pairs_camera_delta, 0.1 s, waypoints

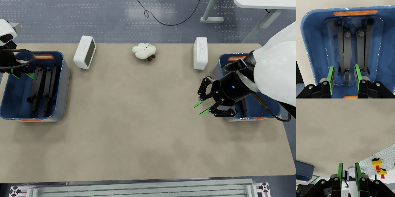R 169 31 565, -46 49 74, 55 81 -20, 29. L -460 -89 657, -4 33 94, 100 1 5, 44. Camera 717, 3 -33 -94

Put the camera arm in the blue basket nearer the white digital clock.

R: position x=+0 y=+0 z=+0 grip=-1 | L: position x=+2 y=-16 z=-45 rotation rx=-0.4 ry=+0.1 rz=+0.1 grip=+40
